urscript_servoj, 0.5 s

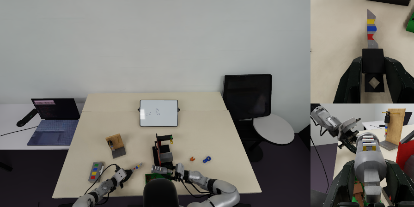R joints -51 -79 88 -16 67 -40 26, 231 -33 131, 24 97 -1, 97 -24 -2, 36. L joints -46 88 -87 -6 -55 -27 -12, 260 171 42, 56 -65 -52, -81 -55 -18, 26. Camera -55 12 1009, 67 -2 -75, -5 -100 -2
servoj([-0.8880, -1.3707, 1.5359, -0.2782, 1.1624, -0.6983, 0.4527]) # right
rq_move(143) # right
servoj([-0.7950, 1.5430, -1.5257, -0.1097, -0.9584, -0.4713, -0.2135]) # left
rq_move(175) # left

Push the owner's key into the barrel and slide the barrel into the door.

servoj([-0.8873, -1.3695, 1.5313, -0.2742, 1.1662, -0.6974, 0.4529]) # right
rq_move(255) # right
servoj([-0.7011, 1.5511, -1.4596, -0.0804, -0.1415, -0.6136, 0.4842]) # left
rq_move(255) # left
